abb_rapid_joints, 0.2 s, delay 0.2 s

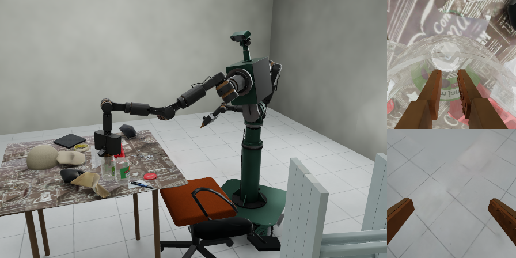R joints 116 -89 74 76 -9 -51 -156, 573 -419 -183, 66 -1 -75, -5 -100 -3, 72. L joints -152 -40 80 -38 -19 98 -43, 420 957 86, 3 7 -100, 100 -7 3, 14. Base. Head 58 40. Camera -698 2181 846, 44 -83 -34, -88 -47 0
T_ROB_R: MoveAbsJ [116.3,-89.5,73.9,75.6,-9.2,-50.6,-156.4], vmax, fine, tool0;
T_ROB_R: g_MoveTo 72.0;
T_ROB_L: MoveAbsJ [-151.5,-40.1,79.9,-38.5,-19.3,97.7,-42.7], vmax, fine, tool0;
T_ROB_L: g_MoveTo 14.4;
Set_base [0.0,0.0,0.0];
Set_head [58.0,39.9];

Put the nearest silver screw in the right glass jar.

T_ROB_L: MoveAbsJ [-152.8,-39.8,80.5,-38.9,-19.2,99.2,-42.8], vmax, fine, tool0;
T_ROB_L: g_MoveTo 14.3;
